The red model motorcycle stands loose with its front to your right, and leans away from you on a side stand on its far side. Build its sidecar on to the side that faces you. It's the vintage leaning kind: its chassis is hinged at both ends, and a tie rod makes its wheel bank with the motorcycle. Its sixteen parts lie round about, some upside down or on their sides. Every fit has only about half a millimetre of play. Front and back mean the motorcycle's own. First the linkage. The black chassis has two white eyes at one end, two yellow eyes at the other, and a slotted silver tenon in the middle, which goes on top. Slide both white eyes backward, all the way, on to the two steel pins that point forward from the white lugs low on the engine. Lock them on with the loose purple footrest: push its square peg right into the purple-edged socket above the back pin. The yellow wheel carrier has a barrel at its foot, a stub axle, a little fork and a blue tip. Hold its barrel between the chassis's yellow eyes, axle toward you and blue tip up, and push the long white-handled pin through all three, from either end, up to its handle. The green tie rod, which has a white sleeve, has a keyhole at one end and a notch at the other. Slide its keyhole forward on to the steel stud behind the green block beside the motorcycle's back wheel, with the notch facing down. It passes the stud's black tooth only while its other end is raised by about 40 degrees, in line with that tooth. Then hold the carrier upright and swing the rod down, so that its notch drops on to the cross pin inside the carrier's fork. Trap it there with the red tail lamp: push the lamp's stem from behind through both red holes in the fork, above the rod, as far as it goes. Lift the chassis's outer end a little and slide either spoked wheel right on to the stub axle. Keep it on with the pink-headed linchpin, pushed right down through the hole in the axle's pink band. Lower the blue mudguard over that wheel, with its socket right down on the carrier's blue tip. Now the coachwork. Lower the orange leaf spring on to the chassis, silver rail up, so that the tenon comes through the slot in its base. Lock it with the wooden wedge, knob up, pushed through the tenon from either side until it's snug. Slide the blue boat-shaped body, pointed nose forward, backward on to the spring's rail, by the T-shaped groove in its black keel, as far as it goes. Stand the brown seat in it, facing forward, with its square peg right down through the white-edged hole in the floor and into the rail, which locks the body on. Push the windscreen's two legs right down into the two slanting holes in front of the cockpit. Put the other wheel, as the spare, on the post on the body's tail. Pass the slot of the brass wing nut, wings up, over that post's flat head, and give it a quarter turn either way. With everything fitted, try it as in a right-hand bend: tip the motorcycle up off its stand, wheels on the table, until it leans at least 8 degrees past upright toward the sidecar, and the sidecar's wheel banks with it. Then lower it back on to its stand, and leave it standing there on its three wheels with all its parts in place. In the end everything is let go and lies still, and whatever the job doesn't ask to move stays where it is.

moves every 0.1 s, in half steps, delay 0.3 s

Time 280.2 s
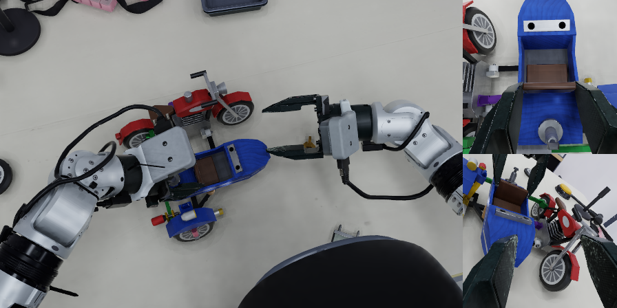C570 R515648310402519498487443581051e583631273 L492656298567569528533506406041e446616243

hold
hold
hold
hold
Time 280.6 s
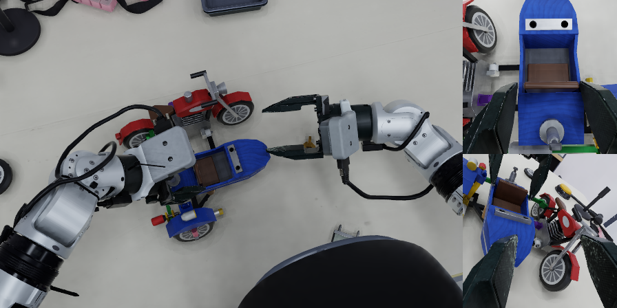C570 R515648310402519498487443581051e583631273 L492656298566569528534506406052e446616242

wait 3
R503498497504494487505 L479478494
R506496493506488473505 L460456486
R504498493505488476500 L468460488
R509506484506486475500 L495472496
R519510479508482467500 L506486502
R529512467510478459500 L501490502
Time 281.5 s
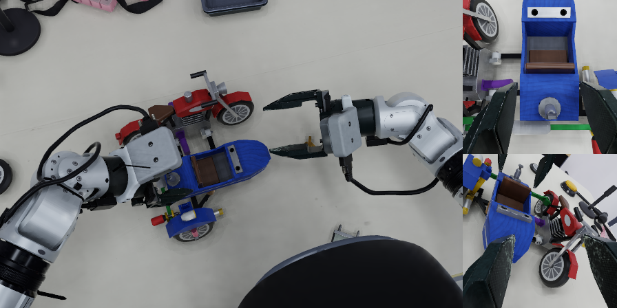C570 R516647310404527495480443580056e584629274 L487654296565571528534505406052e445614240

R532514462508478459500 L501492502
R540520458508480459500 L501492502
R545522455511480457500 L501494502
R548526452511478457500 L501496502
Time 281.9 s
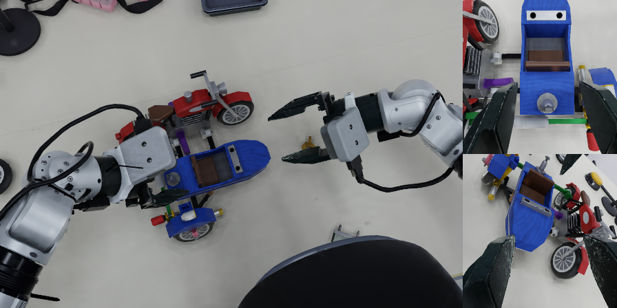C570 R519648306412545487461445574056e587623275 L487652295566570527534505406052e444613240

R549530448511478457500
R551532448508478459500
R555534450511478457500
R554534452511480457500
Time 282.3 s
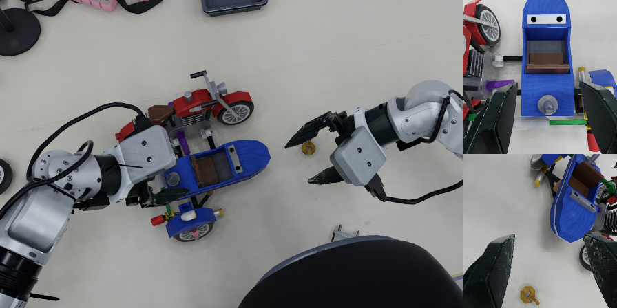C570 R527652297427566480440453565056e592616273 L487651296567569528533506406052e444613240

R554536452511480457500
R549536454510480459500
R543534463510482461500
R533526474507486471500
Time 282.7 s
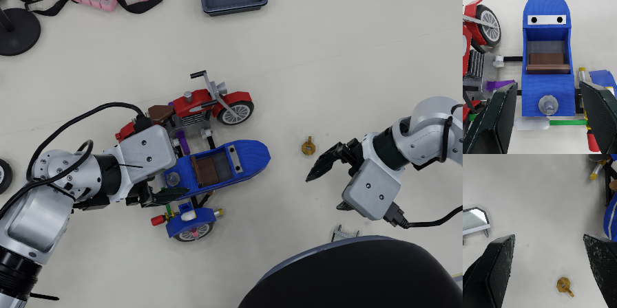C570 R536657288448582476422467554056e595610271 L487651296567569528533506406052e444613240

R529524481506488473500
R527522485508490473500
R523520486508490473500
R520516489506492479500
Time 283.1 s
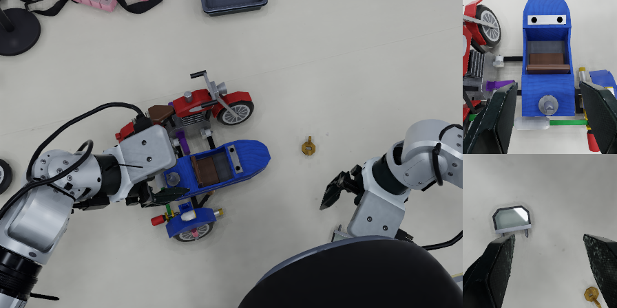C570 R542661281467591475412481544056e596607270 L487651296567569528533506406052e444613240

R516516494505492483500
R514518494505494483500
R512518495505494483500
R512518495505494483500
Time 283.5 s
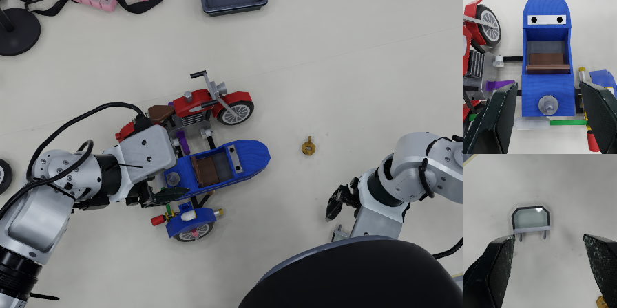C570 R545664279480595476408491538056e595608270 L487651296567569528533506406052e444613240

R513516498505494485500
R511510499503498489500
R508506502502500492500
R506504502
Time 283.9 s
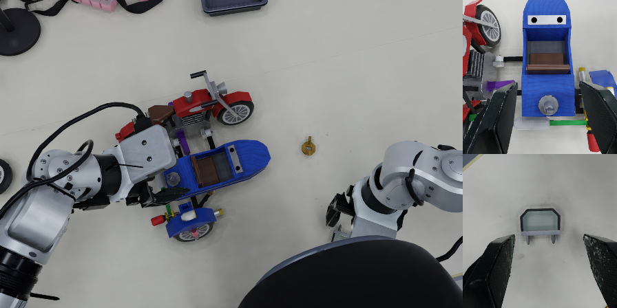C570 R546667277489597477406497534056e594611271 L487651296567569528533506406052e444613240

R505502504
R507502504
R505502504
R505502504
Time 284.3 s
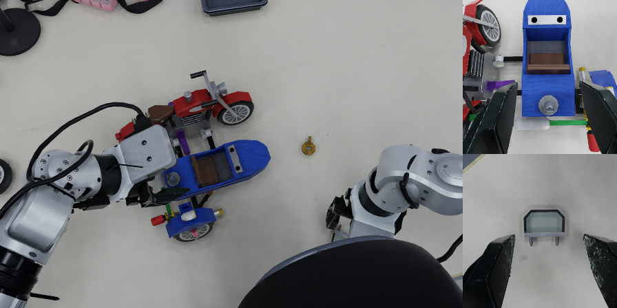C570 R547667277492597477406500533056e594612272 L487651296567569528533506406052e444613240

R504502501
hold
hold
hold
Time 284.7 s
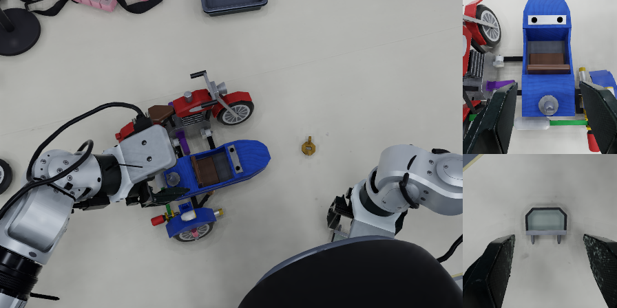C570 R547667277493597478406501533056e594612272 L487651296567569528533506406052e444613240

hold
R499512498
R497522495
R497526495
R499516498
R498514499
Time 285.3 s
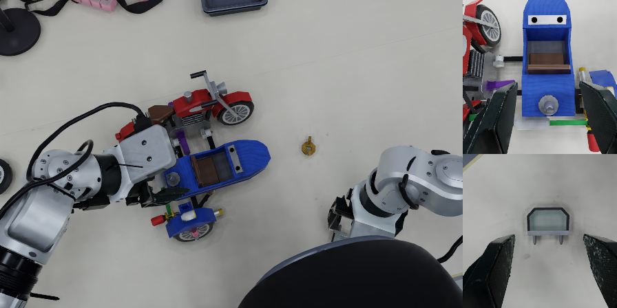C570 R548669277494597478406501533056e594612272 L487651296567569528533506406052e444613240

R496514499
R497516497
R497516495
R497518497
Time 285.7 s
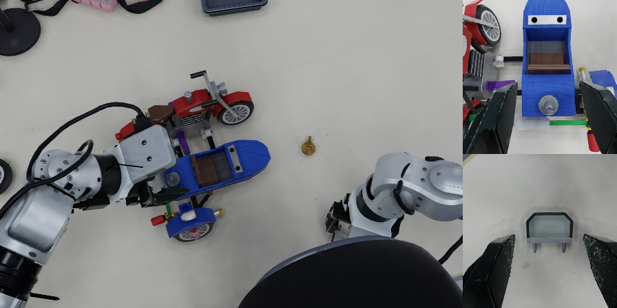C570 R547672276494597478406502533056e593614272 L487651296567569528533506406052e444613240

R497512497
R498506499e499494504
Re499492504
hold
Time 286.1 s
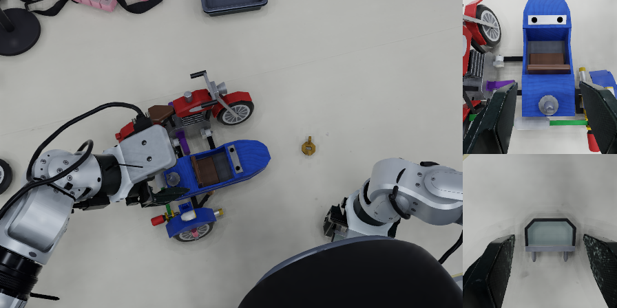C570 R547674276494597478406501533056e593616272 L487651296567569528533506406052e444613240

R497500495
R497500495
R497500497
R499500498499500502473
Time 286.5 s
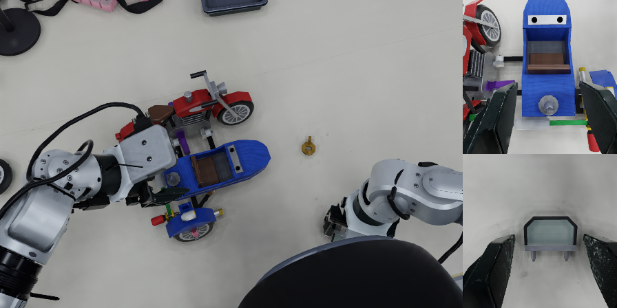C570 R547675276494598479406501533056e593615272 L487651296567569528533506406052e444613240

R499500498499498502473
R498500499500498500485
R500500500500498500489
R500500500500500500489
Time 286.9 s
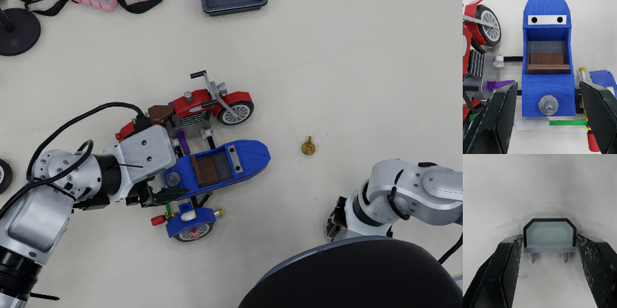C570 R547675276493597478406501533043e593615272 L487651296567569528533506406052e444613240

R502500501500500500489
hold
hold
hold
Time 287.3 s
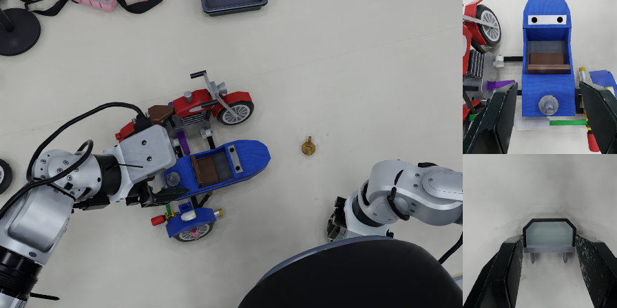C570 R547675276493597478405501533041e593615272 L487651296567569528533506406052e444613240

hold
R499480502
R499460502
R493454504492508512490
R487462502482516524490
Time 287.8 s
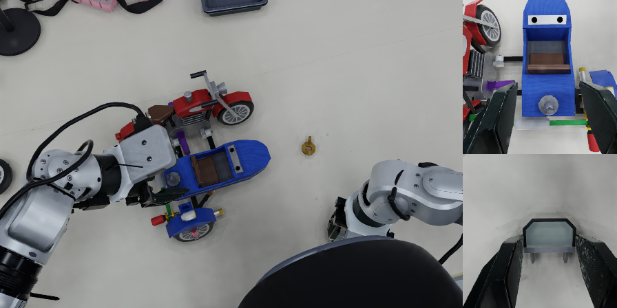C570 R547675276493597478405501533041e593615272 L487651296567569528533506406052e444613240

R475466507476520532490
R466464515475522534490
R456462520475522534490
R453460525475522534490
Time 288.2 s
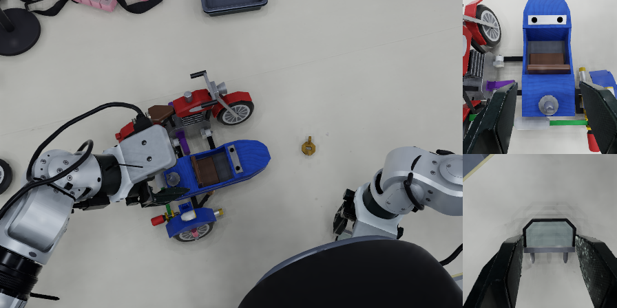C570 R547668276486595472408497538041e594610271 L487651296567569528533506406052e444613240

R445458529475522534490
R444456533475522534490
R439456536475524534490
R439456538476524532490
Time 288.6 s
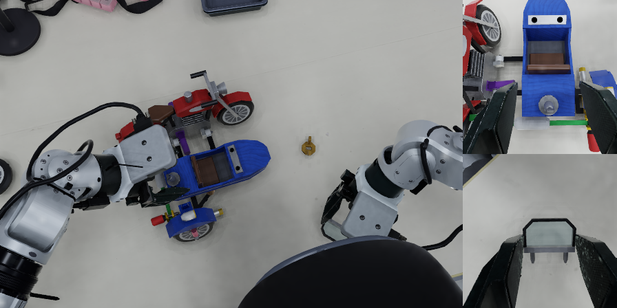C570 R540663278463585461415487551041e594611272 L487651296567569528533506406052e444613240

R435456541476524532490
R435458541474524532490
R435460543474524532490
R437460544474524532490
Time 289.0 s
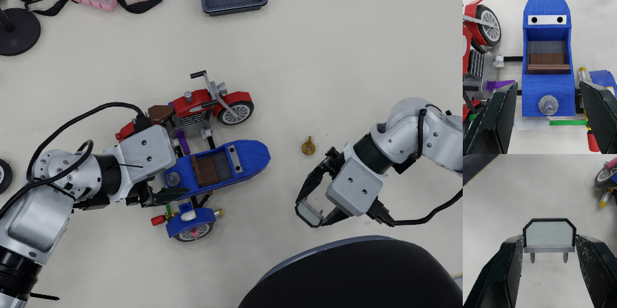C570 R529656283443568455426480564041e591616275 L487651296567569528533506406052e444613240

R439464544476524532490
R439466542476524532490
R443470543476524532490
R451472539478524531490
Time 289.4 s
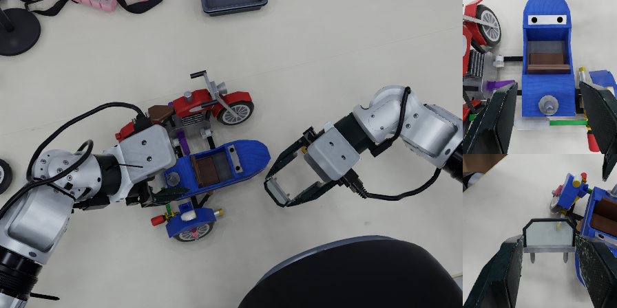C570 R517650289426548454439480577041e585622278 L487651296567569528533506406052e444613240

R468478530485518523490
R472482525487516523490
R474486524487514523490
R473486521487514523490
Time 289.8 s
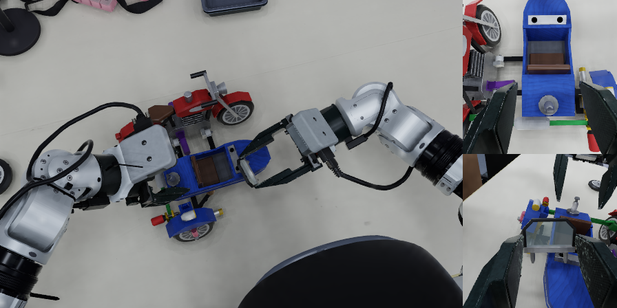C570 R508647295413528459453483587041e579628279 L487651296567569528533506406052e444613240

R481490521487516521490
R485492516487514523490
R485494514487512521490
R490496514493510517490
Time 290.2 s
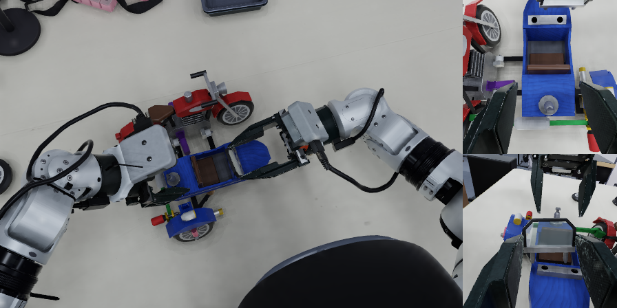C570 R504646298408514464463487592041e575632278 L487651296567569528533506406052e444613240

R495500511494508513490
R496500507497506510490
R496496505498502508490
R497492503
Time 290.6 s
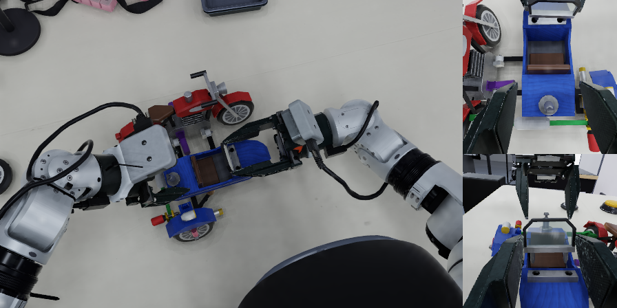C570 R502647300404503471471491595041e573635277 L487651296567569528533506406052e444613240

R495490503
R495488503
R496488501
R496492501
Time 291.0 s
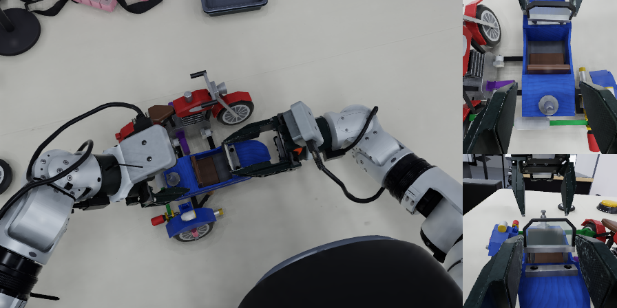C570 R502649300404500473473493596041e572636276 L487651296567569528533506406052e444613240

R498494499
R498496499
hold
hold
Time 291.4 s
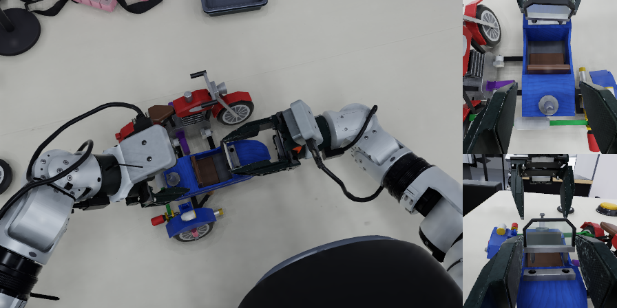C570 R502648301404499473473492596041e571636276 L487651296567569528533506406052e444613240

hold
R504500501501498490490
R506502500502498480490
R504506499501498482490
R500512494499496489490
R499512498
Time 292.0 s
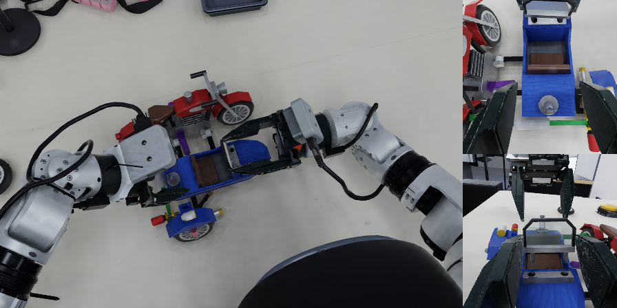C570 R502647301404501472472491596041e572636277 L487651296567569528533506406052e444613240

R501512498
R501512498
R501512498
R501512498
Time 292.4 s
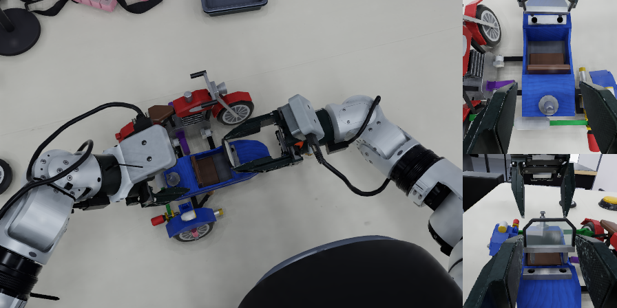C570 R503647301404506471471492595041e573634278 L487651296567569528533506406052e444613240

R502512499
R501510498
R501510498
R501510498
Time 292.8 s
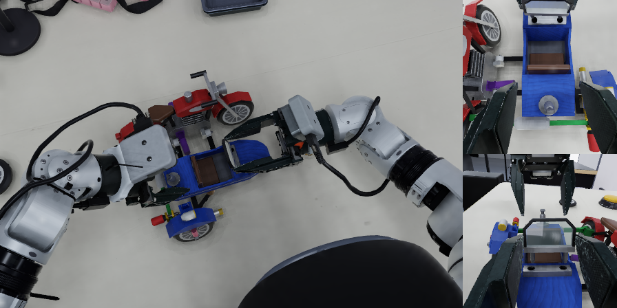C570 R503648301404506471471493595041e573634277 L487651296567569528533506406052e444613240

R501512498
R502512499
R502510499
R502508499
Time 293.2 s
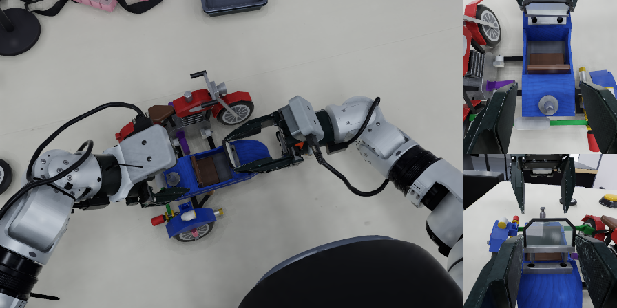C570 R503648301404506471471493595041e573634277 L487651296567569528533506406052e444613240

R501506498
R501506498
R501506498
R501506498
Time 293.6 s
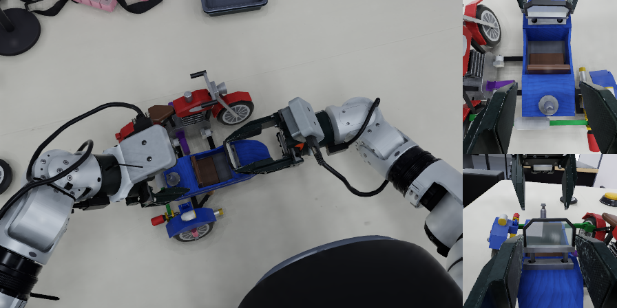C570 R503649301405506471470492595041e572635277 L487651296567569528533506406052e444613240

R500504500
hold
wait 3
R502504501
R502508501
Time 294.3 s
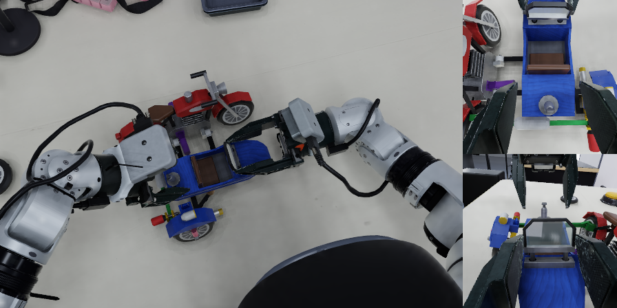C570 R503650301405506471470493595041e572635277 L487651296567569528533506406052e444613240

R504510501
R504512501501498498490
R504508501
hold
hold
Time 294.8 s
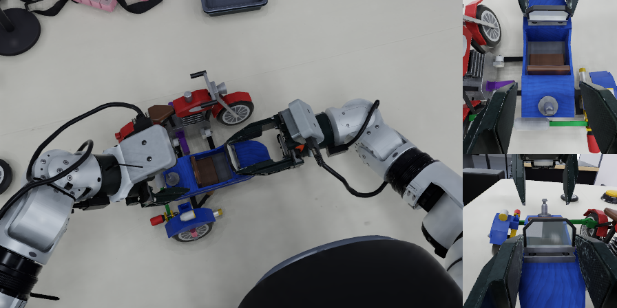C570 R503651301405507471470493595041e572635277 L487651296567569528533506406052e444613240

hold
R502502501501500498514
R502500501500500500511
R502500501500500500507
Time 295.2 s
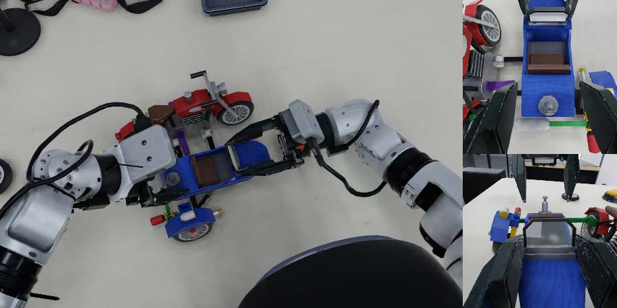C570 R504652301405507470470493595041e571635277 L487651296567569528533506406052e444613240

hold
R499496502
R499496502
R499496502
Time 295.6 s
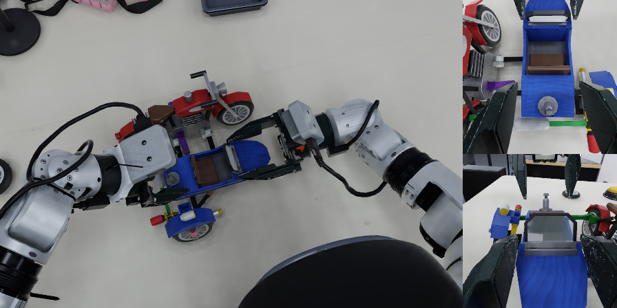C570 R504652301405508470469494595051e571635277 L487651296567569528533506406052e444613240

R499496502
R499496502
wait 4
R527496508 L496498501502484499527
R556494517 L489496501505468497527
R547496516 L482496497504460495515
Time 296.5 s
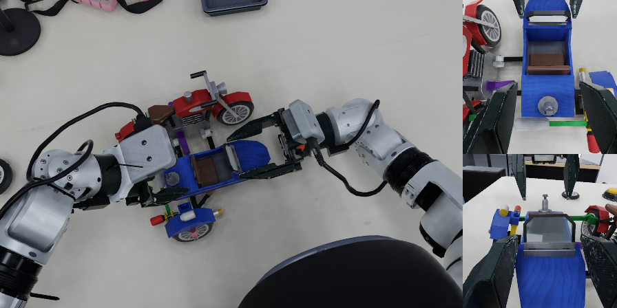C570 R504652301405508470470493595051e571635277 L487651296567569528533506406052e444613239

R524500509 L473496498506458493500
R506502502 L463500497506458493500
L455502497506458493500
L448502499508458494500
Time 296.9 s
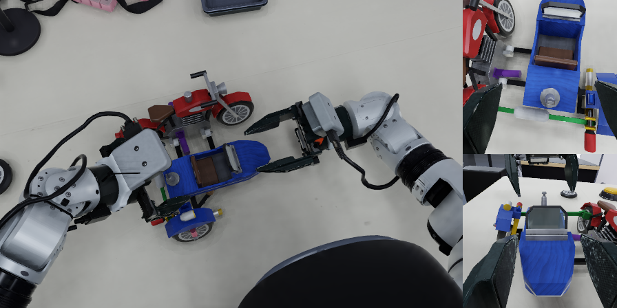C570 R510651304405507470469493595051e573634278 L484651296561568541550507414078e443612234

L439504501508458494500
L431508500508458494500
L425508500510458495500
L416512500510458495500
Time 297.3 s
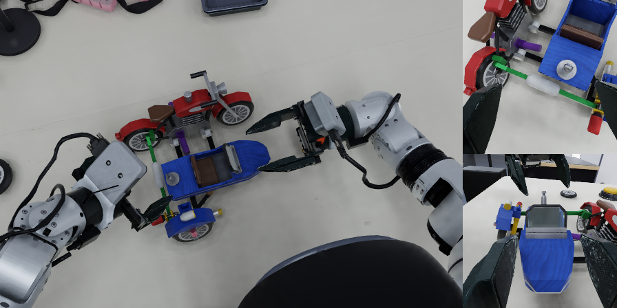C570 R511651304405507470469493595051e573634278 L475653295549565558571508430078e442610227

L415512499510458495500
L439506502507470498500
Re505492506 L439508501505470497500
Re505490506 L430512498505468497500
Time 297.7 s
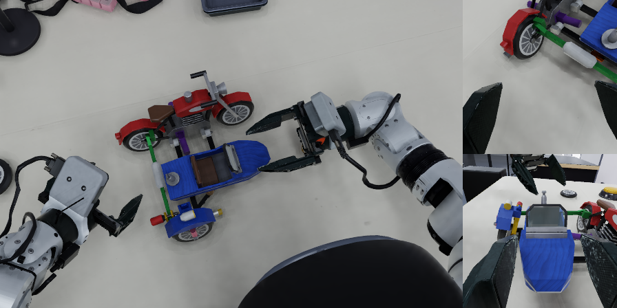C570 R511651304405507470469493595051e573634278 L462656294535562571587508451078e442608221

L435514495503472497500
L434512497505470497500
L428518497505466497500
L437518496502472499500
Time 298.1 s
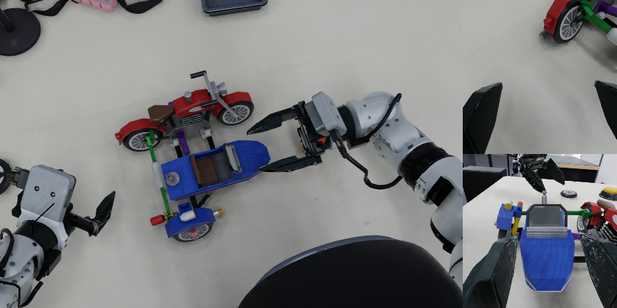C570 R511651304405507470469493595051e574633278 L452658294522559578594507468078e443608218

L433516494502470499500
L425520494503464497500
L439518494503470497500
L437518494503470497500
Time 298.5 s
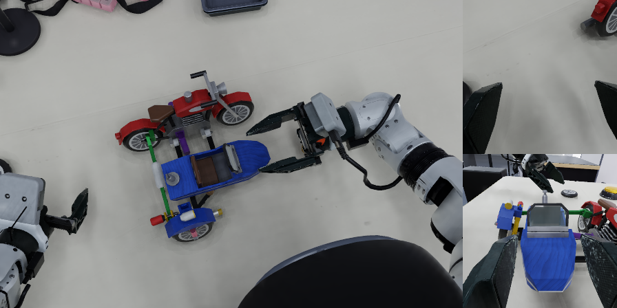C570 R511651303405507470469494595051e574633278 L441661294510556582599507484078e443610218

L431520494503466497500
L445518494502472499500
L447514495502470499500
L449512497502470499500
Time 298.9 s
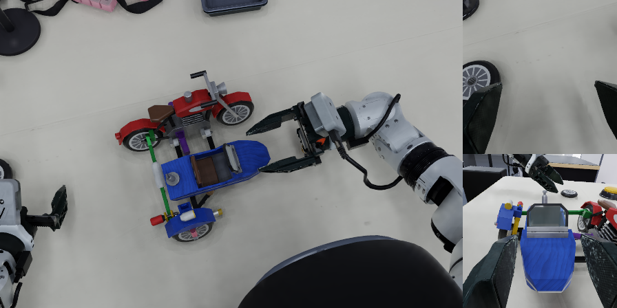C570 R511651304405507470469493595051e574633278 L431664294496554584600504502078e443614218

L453514496502472499500
L456514495500472500500
L462512495501474498500
L466510496501474498500e507524504
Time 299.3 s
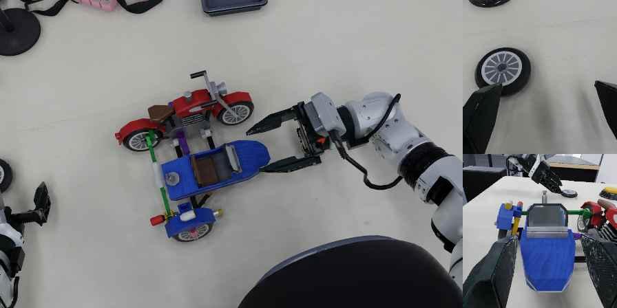C570 R511651304405507470469493595051e574633278 L423666295482552584598502520078e444618219

L470510495500480500500e508520502
L473506498501482502500
L474508496499484502500
Re505492506 L479508500500484500500
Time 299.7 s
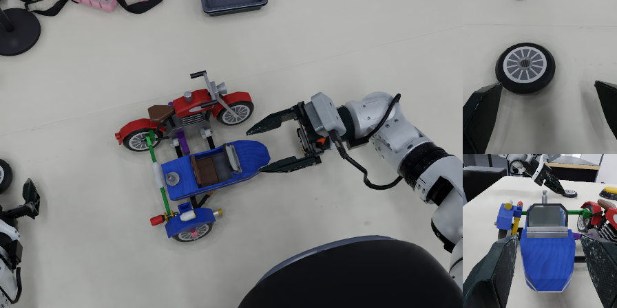C570 R511651304405507470469493595051e574633278 L418668295471551581594499534078e445621221

Re505490506 L479508500500484500500
L484508497500488500500
L489506497498494501500
L493502496
